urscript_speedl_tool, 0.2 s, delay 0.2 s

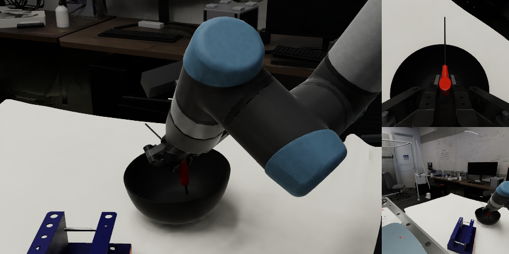R -16 344 642, -18 76 62, 89 -15 44, 14. Camera 436, 0 41 91, 100 0 0

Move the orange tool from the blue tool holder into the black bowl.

speedl(in_tool([0.000, 0.002, 0.001, -0.01, 0.01, 0.02]), a=5)
rq_move(159)
